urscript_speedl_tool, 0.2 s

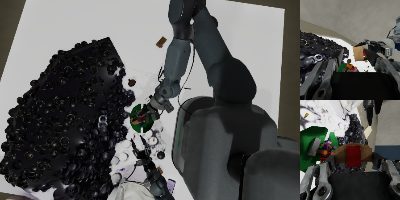R -78 893 -13, -64 56 -52, -52 -82 -25, 84. L -78 849 -122, -43 -6 90, 83 -41 37, 62. Camera 1187, 0 99 12, 100 0 0

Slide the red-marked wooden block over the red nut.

speedl(in_tool([0.033, 0.053, 0.039, -0.11, 0.02, -0.38]), a=5) # right
rq_move(145) # right
speedl(in_tool([0.005, -0.002, 0.014, 0.00, 0.00, 0.00]), a=5) # left
rq_move(96) # left
